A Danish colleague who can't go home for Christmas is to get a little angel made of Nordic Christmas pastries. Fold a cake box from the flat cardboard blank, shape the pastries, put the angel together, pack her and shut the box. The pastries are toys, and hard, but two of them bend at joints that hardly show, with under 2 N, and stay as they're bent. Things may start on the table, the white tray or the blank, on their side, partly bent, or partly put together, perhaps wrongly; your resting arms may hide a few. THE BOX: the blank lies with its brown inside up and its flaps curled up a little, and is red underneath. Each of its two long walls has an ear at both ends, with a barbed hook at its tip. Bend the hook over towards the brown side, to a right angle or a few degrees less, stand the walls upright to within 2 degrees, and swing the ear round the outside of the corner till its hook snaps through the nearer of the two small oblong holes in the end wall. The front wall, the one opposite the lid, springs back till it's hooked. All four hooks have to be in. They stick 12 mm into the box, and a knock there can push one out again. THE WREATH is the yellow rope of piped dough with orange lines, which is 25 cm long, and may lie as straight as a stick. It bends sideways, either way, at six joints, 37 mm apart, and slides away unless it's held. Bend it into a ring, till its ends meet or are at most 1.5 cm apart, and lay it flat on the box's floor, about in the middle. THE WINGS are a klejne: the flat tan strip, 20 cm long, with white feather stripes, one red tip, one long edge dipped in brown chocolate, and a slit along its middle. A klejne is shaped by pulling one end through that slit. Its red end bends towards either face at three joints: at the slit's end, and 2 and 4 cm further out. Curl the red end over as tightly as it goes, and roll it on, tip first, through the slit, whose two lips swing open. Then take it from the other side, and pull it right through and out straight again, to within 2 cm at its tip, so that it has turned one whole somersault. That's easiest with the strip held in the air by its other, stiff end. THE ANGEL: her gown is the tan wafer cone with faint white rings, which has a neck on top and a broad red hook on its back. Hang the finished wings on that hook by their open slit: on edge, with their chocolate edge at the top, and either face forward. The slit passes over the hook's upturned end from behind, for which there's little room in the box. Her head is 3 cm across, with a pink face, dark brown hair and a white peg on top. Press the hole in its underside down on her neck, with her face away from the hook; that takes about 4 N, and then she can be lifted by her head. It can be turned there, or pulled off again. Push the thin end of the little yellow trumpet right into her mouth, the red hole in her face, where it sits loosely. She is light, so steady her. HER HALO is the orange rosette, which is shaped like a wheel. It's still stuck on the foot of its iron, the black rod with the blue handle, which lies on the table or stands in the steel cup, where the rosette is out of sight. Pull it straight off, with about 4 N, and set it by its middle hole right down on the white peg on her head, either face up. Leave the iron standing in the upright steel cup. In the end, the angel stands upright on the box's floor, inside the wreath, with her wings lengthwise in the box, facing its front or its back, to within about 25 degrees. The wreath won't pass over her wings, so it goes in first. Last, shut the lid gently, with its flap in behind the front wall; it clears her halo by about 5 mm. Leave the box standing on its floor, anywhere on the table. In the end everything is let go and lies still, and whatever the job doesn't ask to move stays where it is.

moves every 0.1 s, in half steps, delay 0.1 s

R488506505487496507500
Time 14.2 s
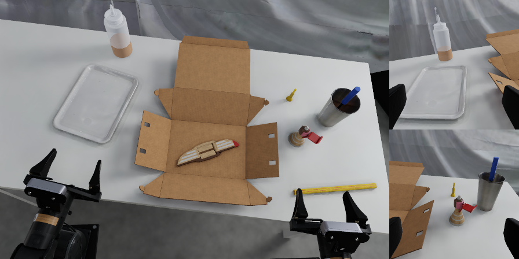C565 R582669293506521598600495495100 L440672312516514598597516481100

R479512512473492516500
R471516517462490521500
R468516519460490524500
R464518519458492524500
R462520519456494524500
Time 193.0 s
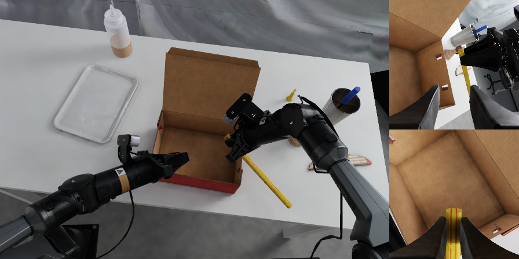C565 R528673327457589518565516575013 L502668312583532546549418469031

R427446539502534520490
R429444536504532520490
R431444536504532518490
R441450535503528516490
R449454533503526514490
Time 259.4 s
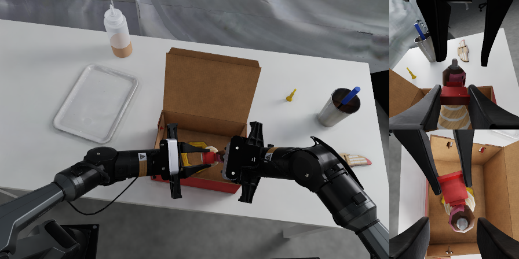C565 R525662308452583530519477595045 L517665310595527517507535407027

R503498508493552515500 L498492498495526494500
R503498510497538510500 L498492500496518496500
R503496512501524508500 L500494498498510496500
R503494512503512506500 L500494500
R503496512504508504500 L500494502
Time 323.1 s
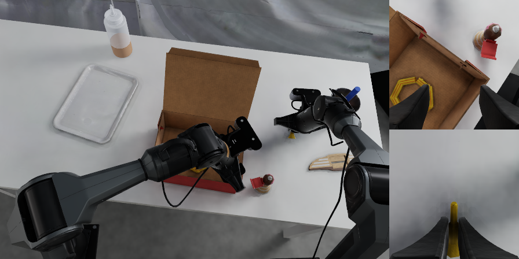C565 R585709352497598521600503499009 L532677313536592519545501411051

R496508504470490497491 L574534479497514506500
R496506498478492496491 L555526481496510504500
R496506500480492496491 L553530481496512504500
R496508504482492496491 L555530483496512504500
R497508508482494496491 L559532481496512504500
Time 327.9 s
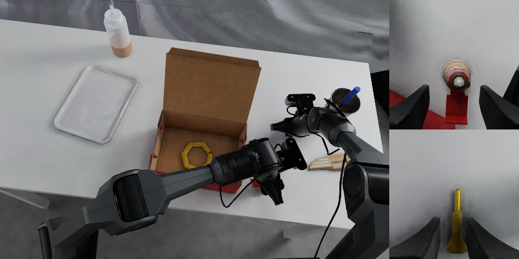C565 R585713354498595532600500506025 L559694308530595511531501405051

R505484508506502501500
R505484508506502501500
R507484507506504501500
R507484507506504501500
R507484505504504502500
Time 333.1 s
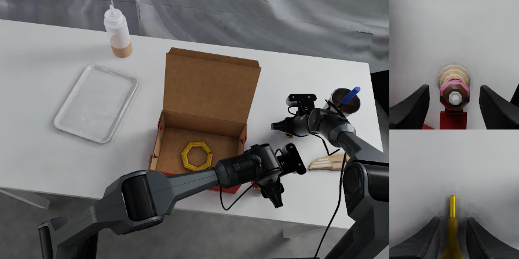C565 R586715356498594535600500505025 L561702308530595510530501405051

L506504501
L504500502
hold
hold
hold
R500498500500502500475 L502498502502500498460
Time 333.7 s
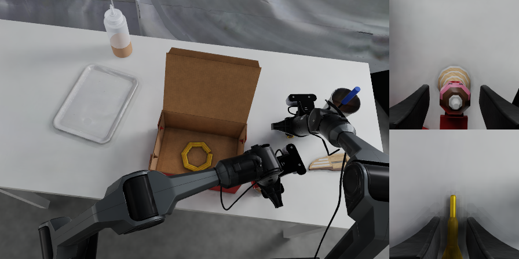C565 R586715356498594535600500505025 L561703308530595510530501404051

R500500500500502500475 L502498502502500498460
R500500500500502500488 L500500500500500500463
R500500500500502500492 L498500500500500500474
R498500500500502500492 L496500500500500500474
R498498500500500500492 L496500500500500502474
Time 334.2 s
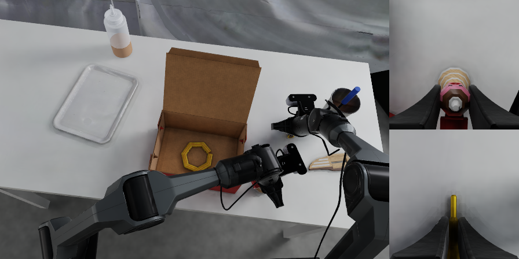C565 R586715356498594535600501505009 L562702308531594510530501404027

hold
R498500500
R500500500
hold
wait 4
R498474498 L498472498
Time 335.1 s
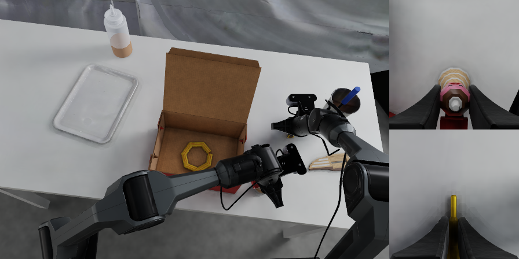C565 R586715356498594535600501504009 L562702308531595510529501404027

R496448496502498498492 L498446498500502498490
R489442493506492495492 L497424488501508494490
R485444491509484491492 L494412476505512488490
R481456490509480489492 L495410470505516484490
R477466486509474485492 L481414468505516484490
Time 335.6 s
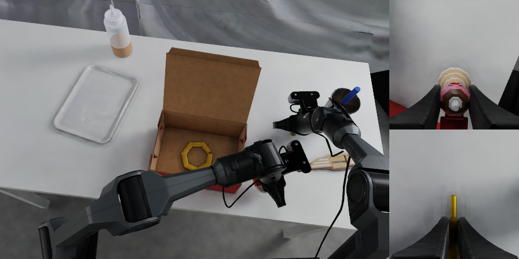C565 R585709354498593536600499508009 L561692307533594510526501403027

R475468488513472483492 L469420471505516484490
R475468488515472483492 L461424473505516484490
R475468490517470484492 L450434484505514486490
R475468490517470484492 L439442495505510488490
R473468490517470484492 L430450506505508488490
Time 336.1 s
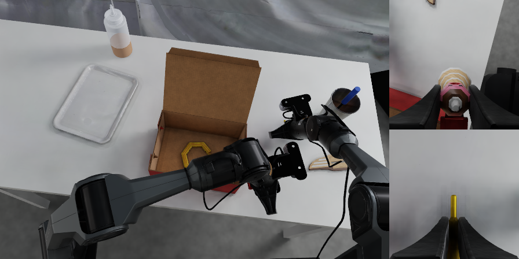C565 R580705350500591541596488525009 L553677300542591508515502401027

R473468490517470484492 L424464521505502490490
R473468490517470484492 L420474529505498490490
R473468490519470484492 L420482531505496492490
R482474496515480489492 L446486525503496492490
R480472496515480489492 L448492529503494494490
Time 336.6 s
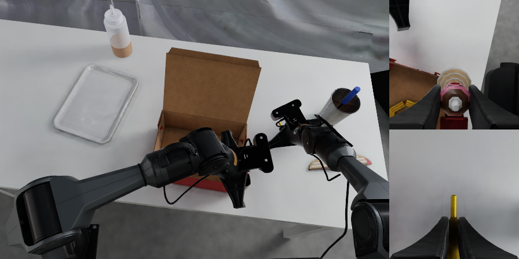C565 R575701347500587550587476542009 L535670304545589510513505401027

R479470494515478489492 L443498535503492494490
R473468490517474486492 L429504542503490494490
R479474494513480491492 L449502535503492494490
R479474494513478491492 L451506538503490494490
R477472494515476489492 L450510545503488494490
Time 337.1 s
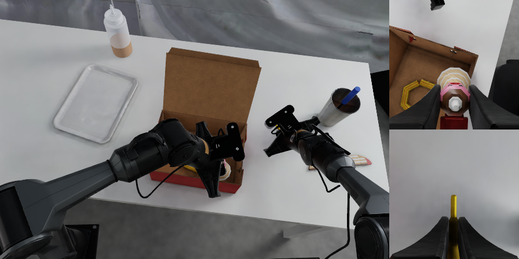C565 R572699344499584555580468551009 L524671309545588513517506402027

R473470490517474488492 L438516554504486496490
R477474494513482493492 L456510542504490496490
R473470490517476490492 L464512541504490496490
R469466487521468486492 L466514545504490496490
R460460481526460482492 L475512536502490496490
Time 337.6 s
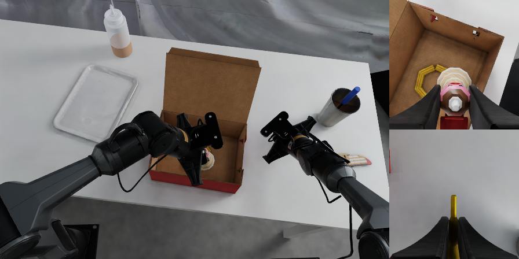C565 R569696342496579561569459559009 L514674317544588517523507403027

R458458480528458481492 L486504523502494496490
R456458480530460481492 L497498510502496496490
R456458478530460481492 L501498508
R456458478530460481492 L501498506
R456456478531462483492 L501498506
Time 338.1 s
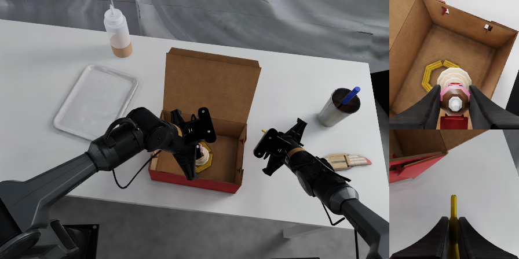C565 R561690336486570570544441568009 L512676320544588518525507404027

R456456478533462483492 L501498506
R456456476533462485492 L501498506
R456456474533460483492 L501496506
R454456474533462485492 L501496506
R454454474533462485492 L500498504
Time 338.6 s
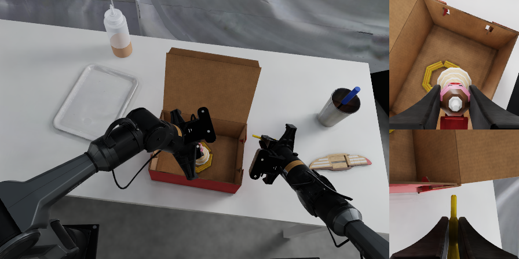C565 R554684331474558577519425563009 L512676320544588518526507404027

R453454472535462485492
R453454470535462485492
R451456468537462487492
R451456468537462487492
R451454468537462487492
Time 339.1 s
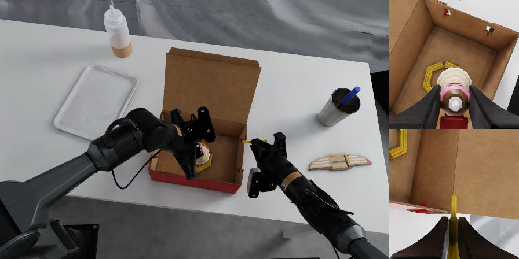C565 R546678325460545580496412548009 L512676320545587519526507404027

R451454468537462487492
R451454466537462489492
R451458468535466491492
R451460470533468491492
R453472488524478496492
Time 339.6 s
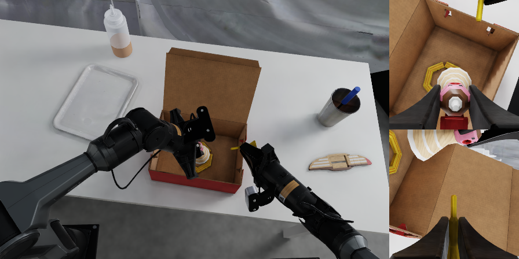C565 R537672319444532576479405524009 L512675320545587519527507404027

R454484504514488499492
R459494516506494501492
R466498521
R472496521
R481494516
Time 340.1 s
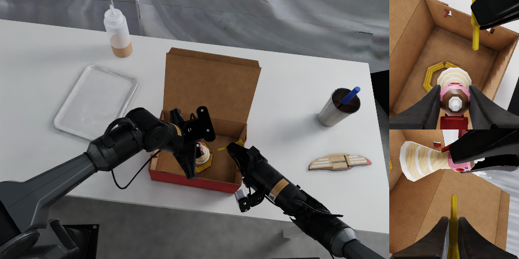C565 R529671320439528574474405515009 L512675320545587519527507404027

R483492514
R481492514
R479494514
R479494514
R479492514
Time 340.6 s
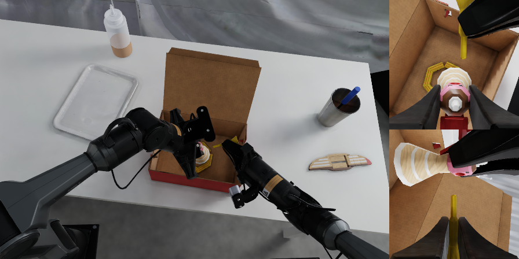C565 R527672322439528574474405515009 L512675320545587519527507404027

R483492512
R489490509
R493490507
R494488505
R494488505
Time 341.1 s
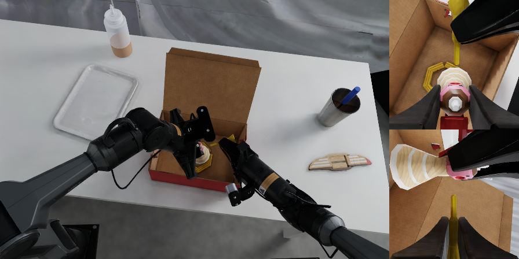C565 R525673323439528574474405515009 L512675320545587519527507404027

R494490505
R492490505
R492490505
R492490505
R494488505
R494488505
R494488505
R494488505
R492488503
R494492503
R496492502
R496492502
R496492502
R496494502
R496492502
R496492502
R496494502
R496494502
R496494502
R496492502
R496494502
R498494502
R498494502
R498496502
R498496502
R498496502
R494496501
R492496499
R492496499
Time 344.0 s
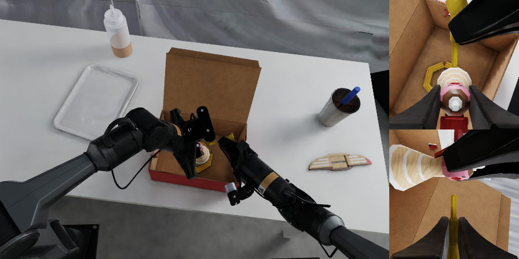C565 R524672323438527574475404514009 L512675320545587519527507404027

R492498501
R490498501
R490498499
R490498499
R492498499
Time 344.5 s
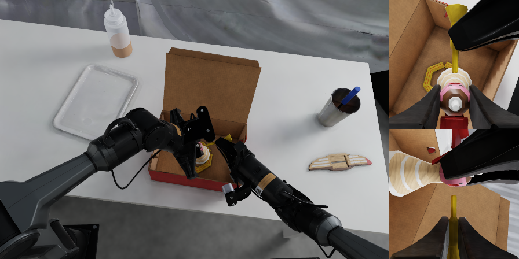C565 R523672322438527574476404514009 L512675320545587519527507404027

R492500501
R492500501
R494500501
hold
hold
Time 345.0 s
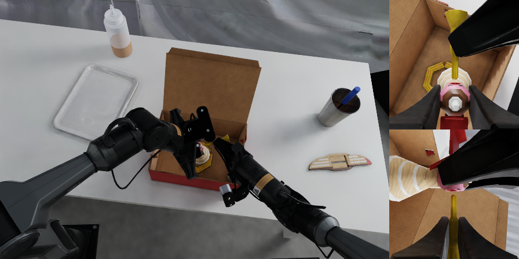C565 R521671322438526574476404514009 L512675320545587519527507404027

hold
R498504500
R498508500
R500508500
hold
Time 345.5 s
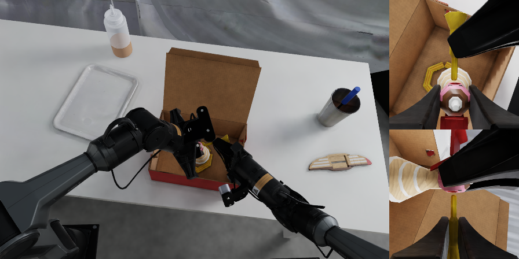C565 R521672322438527574475404514009 L512675320545587519527507404027

hold
hold
hold
hold
hold
hold
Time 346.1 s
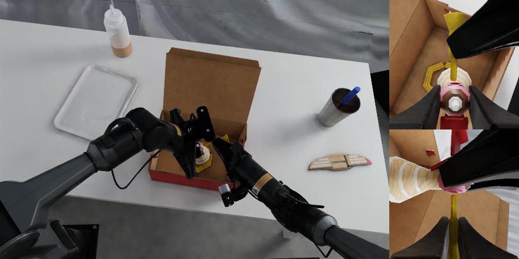C565 R521672322438526574476404514009 L512675320545587519527507404027

hold
R498502498
R496502496
R494502497
R494502497
R494502499
R494502499
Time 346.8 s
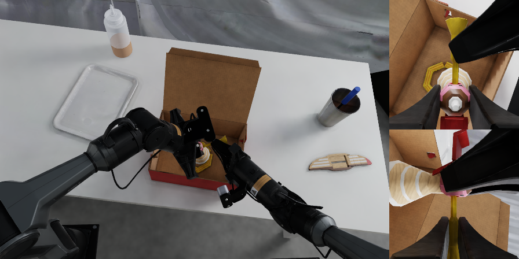C565 R520672322438527574476404514009 L512675320545587519527507404027

R494502499
R492502497
R494502499
hold
hold
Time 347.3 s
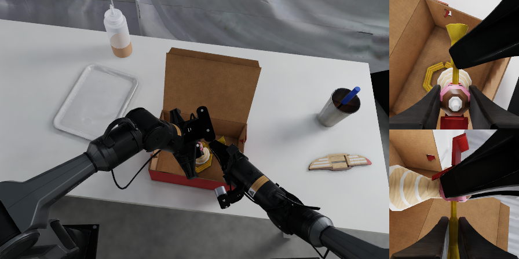C565 R519673321438526574476404514009 L512675320545587519527507404027

hold
R494502499
R490502497
R486504497
R484502495
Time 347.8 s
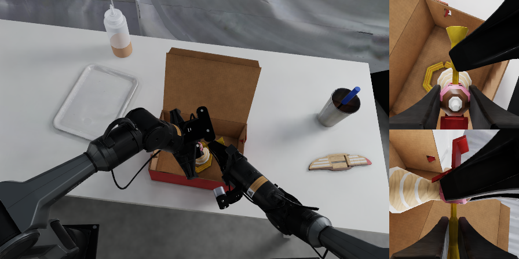C565 R518673321438526574476404514009 L512676320545587519527507404027

R482502496
R482502496
R480502496
R477502494 L504496502
R481500494 L504494502
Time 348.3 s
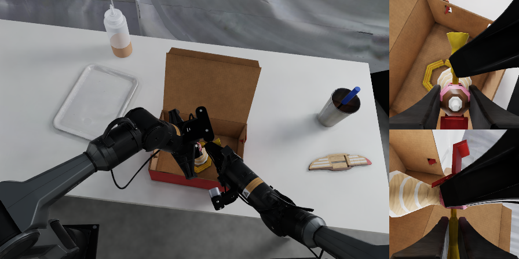C565 R516674321440527575476404515009 L511676320544588518527506404027

R483498493 L506494501
R486498495 L508494501
R488498495 L508494503
R488498495 L508494503
R488498495 L508494501
R488498495 L508494501
R488498495 L508494503
R488498495 L508492501
R490498495 L508492501
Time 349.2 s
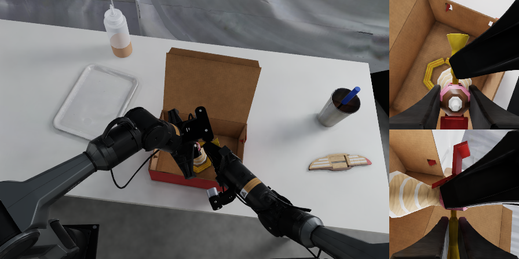C565 R515674321440527575476404515009 L510676320543588518527507404027

R492498495 L508492501
R493496495 L510492503
R493496495 L510492501
R494498497 L510492501
R494498497 L510492503
R494496497 L510492501
R493496495 L510492501
R494496497 L510492503
R494496497 L510492503
R494496497 L510492501
R496496496 L510492501
R498496498 L510492501
R502496498 L510492503
R504494500 L510492503
R504494500502500500521 L510492503
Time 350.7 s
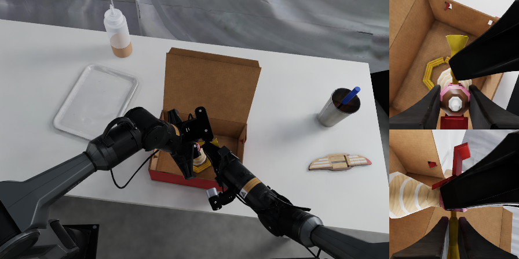C565 R515674320439527575476404515009 L510677320543588518527506404027

R502494500502500500521 L510492503
R504494500502500502515 L508492503
R508496503 L504498498
R510496505 L504500498
R510496505 L504500496
